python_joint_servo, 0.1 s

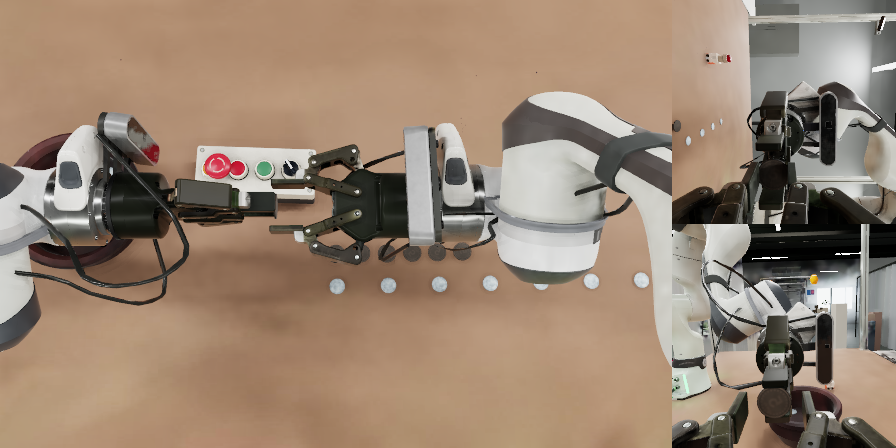R joints 25 13 2 -136 112 104 -151, 406 -59 255, -2 100 -2, 100 2 0, 50. L joints -34 19 -7 -127 -124 113 64, 406 -43 257, 3 -100 0, 0 0 100, 27. Camera 267 -113 892, 18 -2 -98, 2 -100 2
right.servo_j([0.428, 0.227, 0.038, -2.381, 1.948, 1.819, -2.629])
right.gripper.move(0.050)
left.servo_j([-0.596, 0.338, -0.119, -2.223, -2.157, 1.977, 1.119])
left.gripper.move(0.027)

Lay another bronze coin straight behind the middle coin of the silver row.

right.servo_j([0.427, 0.213, 0.037, -2.392, 1.946, 1.819, -2.625])
left.servo_j([-0.597, 0.331, -0.119, -2.227, -2.155, 1.981, 1.115])
left.gripper.move(0.000)
